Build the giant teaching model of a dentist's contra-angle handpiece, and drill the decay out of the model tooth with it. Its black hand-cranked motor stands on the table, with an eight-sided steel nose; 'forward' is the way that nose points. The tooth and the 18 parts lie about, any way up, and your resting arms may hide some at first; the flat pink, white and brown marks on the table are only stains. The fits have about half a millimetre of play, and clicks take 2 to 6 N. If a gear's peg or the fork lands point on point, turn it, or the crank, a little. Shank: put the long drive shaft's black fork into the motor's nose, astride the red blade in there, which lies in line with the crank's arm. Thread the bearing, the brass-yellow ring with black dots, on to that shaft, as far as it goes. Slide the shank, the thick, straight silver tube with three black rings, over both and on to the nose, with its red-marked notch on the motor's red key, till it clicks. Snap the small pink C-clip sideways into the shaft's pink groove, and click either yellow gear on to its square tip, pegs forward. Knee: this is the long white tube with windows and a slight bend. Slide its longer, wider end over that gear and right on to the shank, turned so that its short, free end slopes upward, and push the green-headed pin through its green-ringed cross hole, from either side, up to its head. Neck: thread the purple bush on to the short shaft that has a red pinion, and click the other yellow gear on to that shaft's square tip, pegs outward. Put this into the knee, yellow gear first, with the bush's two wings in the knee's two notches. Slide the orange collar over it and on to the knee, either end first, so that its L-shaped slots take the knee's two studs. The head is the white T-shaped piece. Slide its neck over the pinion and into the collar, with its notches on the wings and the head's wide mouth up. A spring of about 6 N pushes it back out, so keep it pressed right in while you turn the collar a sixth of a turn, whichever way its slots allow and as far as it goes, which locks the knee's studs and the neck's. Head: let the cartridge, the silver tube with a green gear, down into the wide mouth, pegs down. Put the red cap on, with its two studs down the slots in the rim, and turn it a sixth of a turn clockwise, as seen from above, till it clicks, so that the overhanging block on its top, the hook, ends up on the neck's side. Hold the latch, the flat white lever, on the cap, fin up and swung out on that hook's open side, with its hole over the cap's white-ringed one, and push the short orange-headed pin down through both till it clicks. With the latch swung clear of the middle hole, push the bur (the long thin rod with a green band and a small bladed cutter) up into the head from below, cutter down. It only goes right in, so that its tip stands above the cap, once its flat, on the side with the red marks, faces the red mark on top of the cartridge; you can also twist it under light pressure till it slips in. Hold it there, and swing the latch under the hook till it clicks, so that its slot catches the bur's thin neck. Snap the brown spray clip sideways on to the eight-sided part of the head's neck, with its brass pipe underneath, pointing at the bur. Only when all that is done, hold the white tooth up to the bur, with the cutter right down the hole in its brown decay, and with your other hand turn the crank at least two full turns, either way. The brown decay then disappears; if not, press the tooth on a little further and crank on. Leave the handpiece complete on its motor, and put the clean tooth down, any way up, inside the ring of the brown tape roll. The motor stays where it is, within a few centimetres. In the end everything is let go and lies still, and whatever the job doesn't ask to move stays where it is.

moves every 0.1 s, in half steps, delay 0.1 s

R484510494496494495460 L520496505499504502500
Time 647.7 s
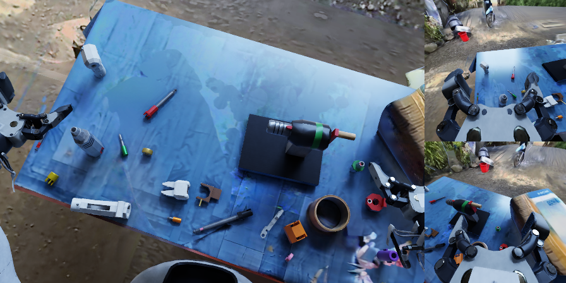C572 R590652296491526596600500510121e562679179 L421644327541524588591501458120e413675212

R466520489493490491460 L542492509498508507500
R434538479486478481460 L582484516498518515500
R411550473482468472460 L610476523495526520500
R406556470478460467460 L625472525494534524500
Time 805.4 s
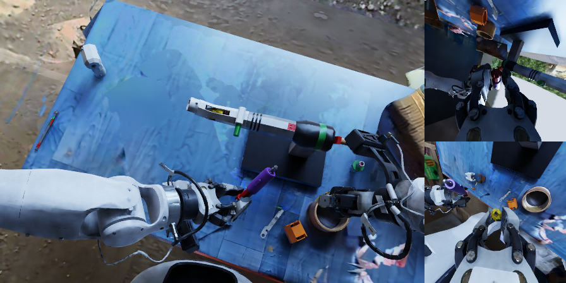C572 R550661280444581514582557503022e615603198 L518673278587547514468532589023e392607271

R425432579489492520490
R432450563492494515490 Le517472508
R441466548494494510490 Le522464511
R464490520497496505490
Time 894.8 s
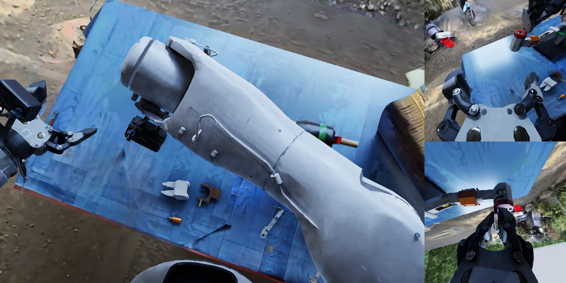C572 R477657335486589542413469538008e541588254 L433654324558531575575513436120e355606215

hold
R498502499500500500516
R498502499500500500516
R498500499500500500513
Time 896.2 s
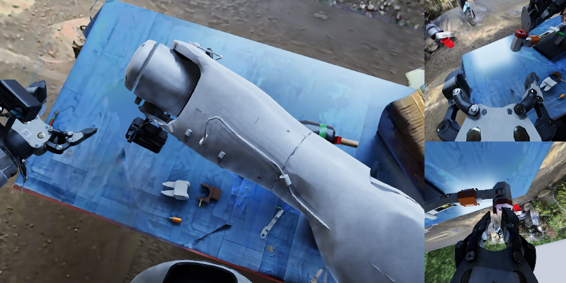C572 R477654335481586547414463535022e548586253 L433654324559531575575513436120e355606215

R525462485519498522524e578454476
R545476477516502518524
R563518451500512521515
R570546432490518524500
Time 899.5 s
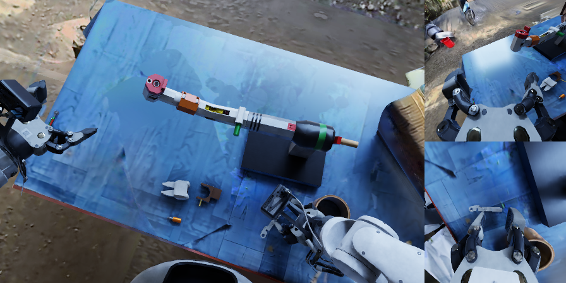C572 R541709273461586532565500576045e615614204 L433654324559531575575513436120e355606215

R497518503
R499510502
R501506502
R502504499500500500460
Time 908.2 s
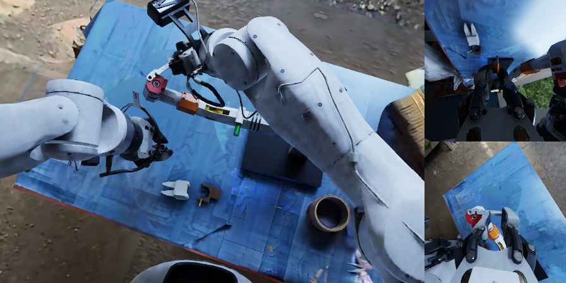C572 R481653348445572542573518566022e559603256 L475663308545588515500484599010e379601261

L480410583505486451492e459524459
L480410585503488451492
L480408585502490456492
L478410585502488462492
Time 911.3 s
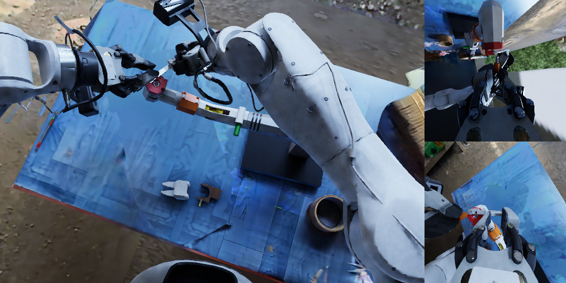C572 R480654348437569534567527569022e557606256 L473644335577558527478484596010e374610257

hold
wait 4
R501502502 L498502501
L496504501498498499492
L494506500
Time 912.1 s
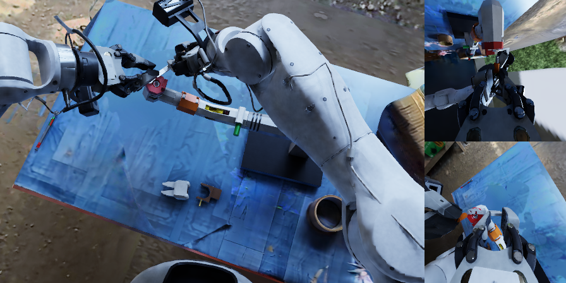C572 R480655348437570534567527569022e557606256 L474644335577558527477484596010e374610256

L494508500496498499492
L496506501
L498504501
hold
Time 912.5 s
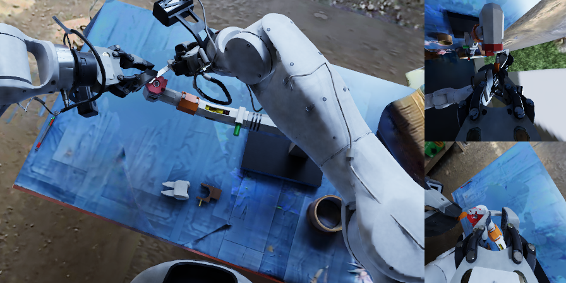C572 R480655348437569534567527569022e557606256 L473644335577558527476486596010e374610256

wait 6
L500506500
L498510499496498501492
L496514501
L497514503
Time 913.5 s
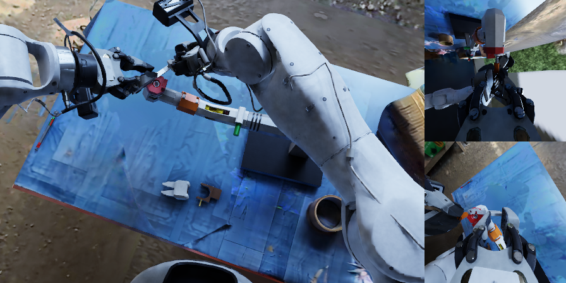C572 R480655348437569534567527569022e557606256 L472646335576559527476488596010e374610256

L496510501
L496512501
L494512502e499516496
L494512502e499518496
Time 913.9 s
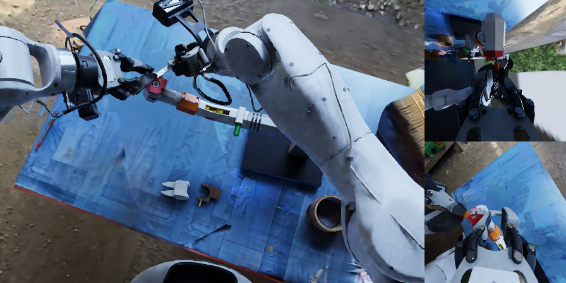C572 R480655348437570534567527569022e557606256 L472648335576559527475488596010e374611256

L496514501
L494518502
L494518500
L494522500
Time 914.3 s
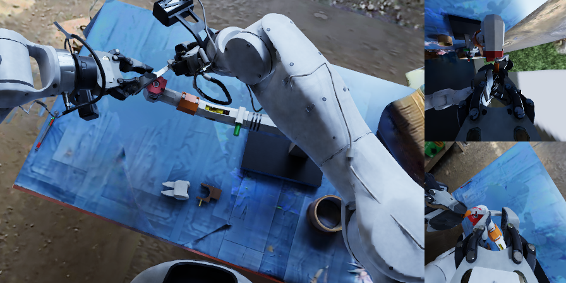C572 R480655348437569534567527569022e557606256 L472648336577557527475488596010e374613256

L500500500500500500492
hold
hold
hold
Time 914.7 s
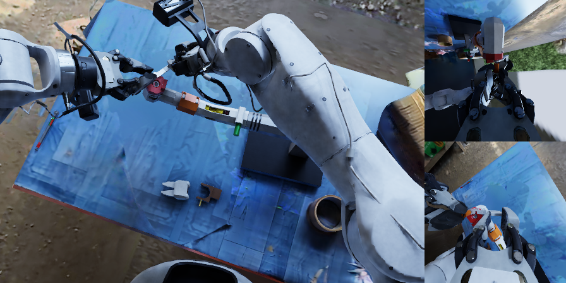C572 R480655348437570534567527569022e557606256 L472648336577557527475488596010e374613256

hold
L498504501
L498506501
L498508501
L496510501
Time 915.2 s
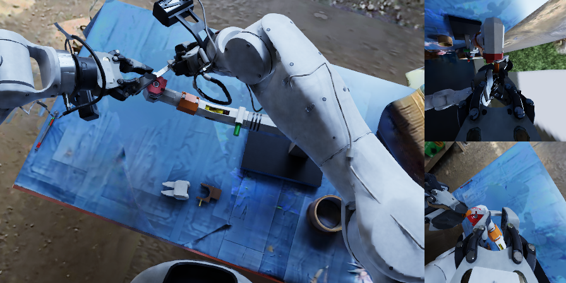C572 R480655348437570534567527569022e557606256 L471649336577558527475487596010e374613256

L496512501
L496514501
L496514501
L494516500
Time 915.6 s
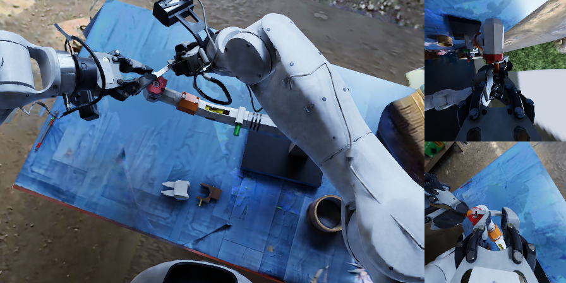C572 R480655348437570534567527569022e557606256 L471649336578557527476487596010e374614256

L496514499
L496514499e501512498
L496514499e501512498
L496512499
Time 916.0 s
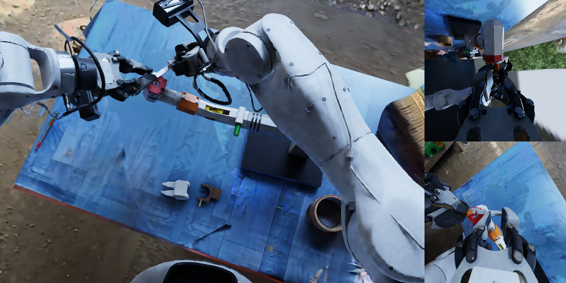C572 R480655348437570534567527569022e557607256 L471650336578556527475487596010e374615255

L496512499
L496512499
L496510499
L498510499
R500502500 L496512501
R498504501 L496514501
R498504501 L496516499
R498504501 L496516499
R498504501 L496516499
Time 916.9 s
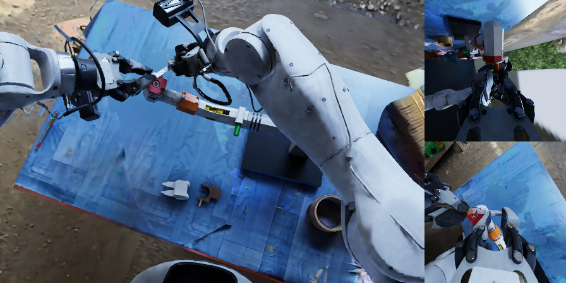C572 R480655348437570534567527569022e557607256 L471650336578556527476487596010e374615255

R498506501 L494518500
R498504501 L494518500
R498504499 L496516499
R498504499 L496516499
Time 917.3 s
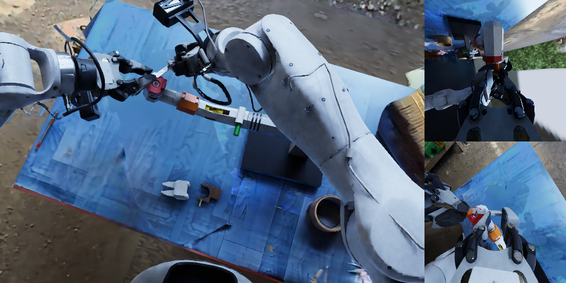C572 R480655348437569534567527569022e557607256 L471650336578556527475487596009e374615255

R498504501 L496516499
L496516499
R498504499 L496516499
R498504499 L495516497
L495516497
L496516499
L496516499
L496516499
L495516497
R499502498500500500517 L495516497499500502516
R499502498500500500517 L496516499499500502516
R500502500500500500515 L496514499499500502513
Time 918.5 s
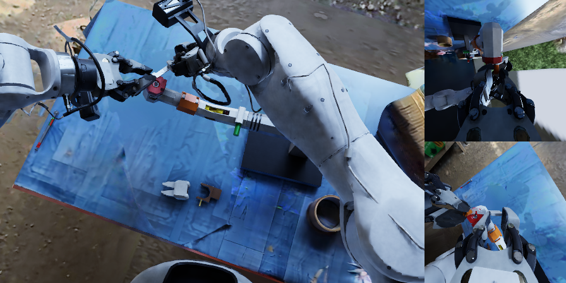C572 R479656347437569534567527569035e556607256 L470652336577557527475488596021e374615255

R505500503
R505500503
R505500503
R505500503
R505500503
R505500503
R510492497 L495496497
R515486494 L491488496
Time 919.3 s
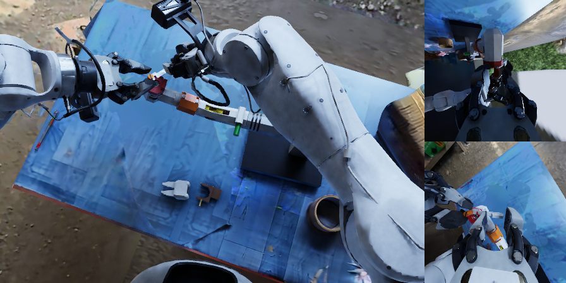C572 R480656347437569534567527569038e558606256 L470652336577557527476488596024e373615254

R527468486497504503500 L473472493501500498500
R536454480495506504500 L461456488
R528458488486524510500 L436478493497492503508
R511472495476542517500 L420506498492486508508
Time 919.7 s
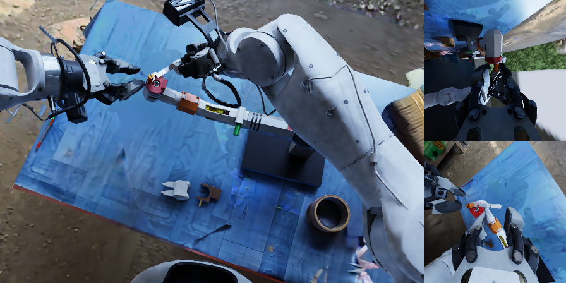C572 R487650345438570537573533560038e564605255 L462649334576558527474489596026e370613251

R495488495469552521500 L408544507485476515506
R491496496465556522500 L406568512478468519500
R489500497465556522500 L408578511473464522500
R489498499465558524500 L406574514471460523500e498516492
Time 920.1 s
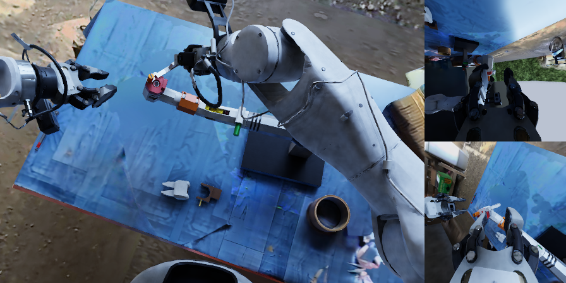C572 R486649346445571544583554516038e567607254 L443661336561572532456498590032e366612247

R489498499465558524500 L408572513472458525500e504522501
R485498498463558525500 L416570513471458523500
R482498497463558525500 L418568513469458523500
R483498499465556524500 L416568513470458525500
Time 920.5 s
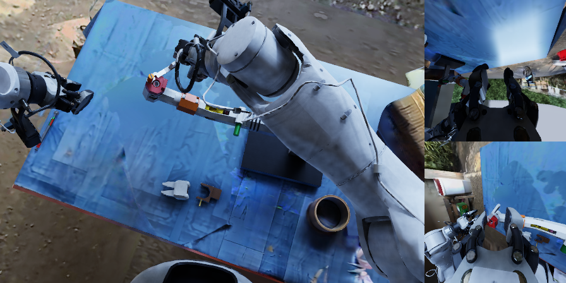C572 R486649346455575548569564466038e565611255 L424677338536589529430504571032e368616248

R485500500472542520500 L415568516472460525500e531538529
R499500504480536510500 L413572516474460524500e538546533
R503498503490518503500 L415576514476462517500
L410576513476466517500
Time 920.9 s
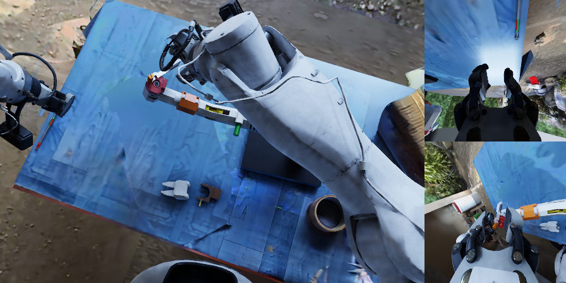C572 R484650346458577547551564442038e561609255 L406693341513598517413503549032e375621254

Re504472499 L427558512483476513500
Re504466499 L453538511492484508500
R505494505 L477514508497492503500e517518508
R503496503 L495502505e509514502
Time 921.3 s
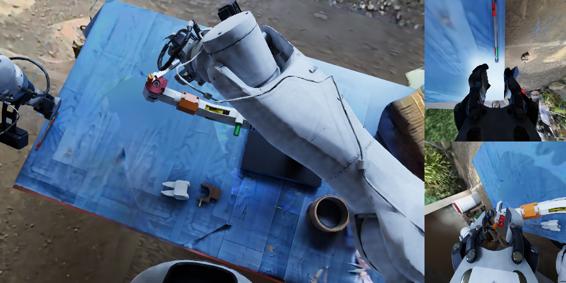C572 R484650346458577547551563442038e561606255 L394702342502600509407499538032e380625259

L507496504
L503498503
L503496503
L503496503
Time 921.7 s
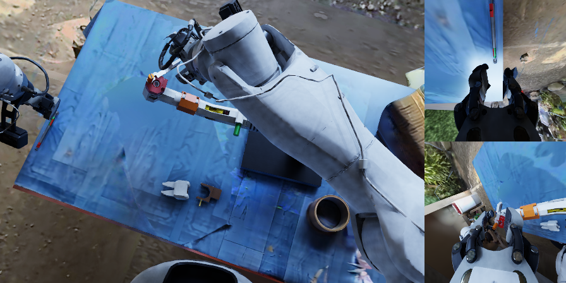C572 R484650346458577547551563442038e561605255 L394702342503600509407500537032e381626259

L503496503
L503496503
L503496503
L503496503
L503496503
L502496501
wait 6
L501508502
L501518502
L502534501
